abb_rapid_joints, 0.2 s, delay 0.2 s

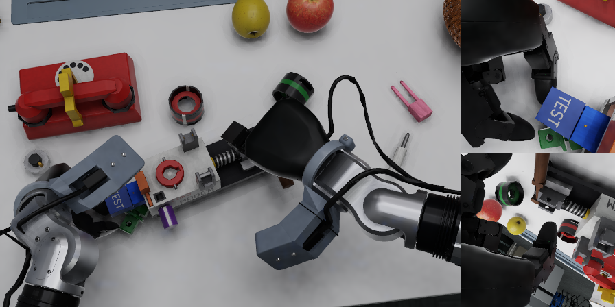R joints -44 -45 72 -13 -43 23 4, 286 -43 87, 22 -6 -97, 52 85 7, 80, tips -1 35 130, -3 127 124, -41 42 60. L joints -9 32 -15 -5 41 57 -38, 245 181 25, -31 -50 -81, -84 -26 48, 27, tips 5 -66 119, 2 -107 125, -40 -49 61. Camera 54 30 776, 34 -3 -94, -8 -100 0
T_ROB_R: MoveAbsJ [-43.6,-45.5,71.6,-13.2,-42.7,23.4,4.1], vmax, fine, tool0;
T_ROB_R: g_MoveTo 79.8;
T_ROB_R: Set_thumb [-1.2,34.8,129.6];
T_ROB_R: Set_index [-3.3,127.0,124.4];
T_ROB_R: Set_middle [-40.9,41.8,59.8];
T_ROB_L: MoveAbsJ [-9.3,31.8,-15.1,-4.6,40.7,57.4,-38.0], vmax, fine, tool0;
T_ROB_L: g_MoveTo 27.0;
T_ROB_L: Set_thumb [5.4,-65.8,119.0];
T_ROB_L: Set_index [1.5,-106.6,125.1];
T_ROB_L: Set_middle [-39.6,-48.8,60.6];

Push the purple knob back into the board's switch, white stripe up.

T_ROB_R: MoveAbsJ [-44.5,-26.9,69.9,1.2,-42.6,40.6,9.6], vmax, fine, tool0;
T_ROB_R: g_MoveTo 85.8;
T_ROB_R: Set_thumb [-1.1,35.0,129.6];
T_ROB_R: Set_index [-3.3,126.8,124.5];
T_ROB_L: MoveAbsJ [-8.3,36.4,-10.9,-4.5,37.8,53.4,-40.6], vmax, fine, tool0;
T_ROB_L: g_MoveTo 34.2;
T_ROB_L: Set_thumb [5.5,-66.3,118.9];
T_ROB_L: Set_index [1.6,-106.2,125.0];
T_ROB_L: Set_middle [-39.6,-48.8,60.5];
